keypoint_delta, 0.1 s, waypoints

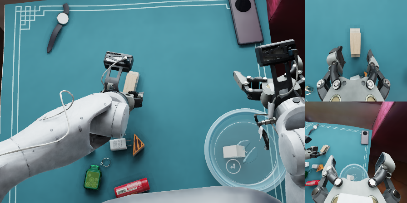R 238 808 293, -15 56 82, 98 -3 21, 121. L -68 1041 298, 15 87 47, 98 -7 -19, 67. Camera 1092, 0 97 26, 100 0 0

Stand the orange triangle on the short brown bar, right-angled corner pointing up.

L500500500512499499486500503
